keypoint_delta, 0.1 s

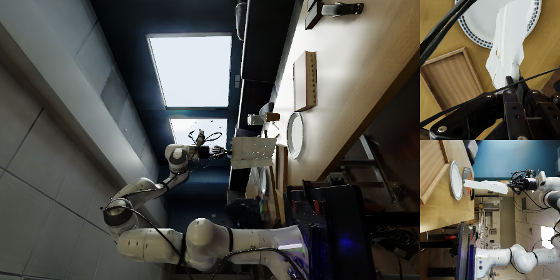R 1225 58 32, 1 100 1, -89 1 45, 9. Camera 408, 100 -4 -3, 4 100 0

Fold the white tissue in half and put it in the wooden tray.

R532503522489500504503500493
